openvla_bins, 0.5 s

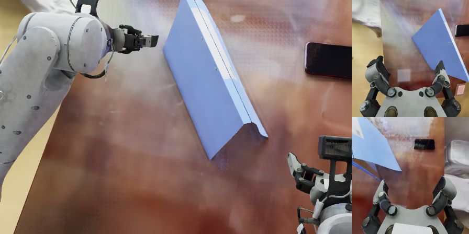R 280 76 833, 7 -61 79, 100 8 -3, 121. L -101 -157 845, 24 -22 95, 97 16 -21, 121. Camera 1015, 0 -32 -95

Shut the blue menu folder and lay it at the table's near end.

128 128 128 128 128 128 255 185 121 125 113 120 101 255
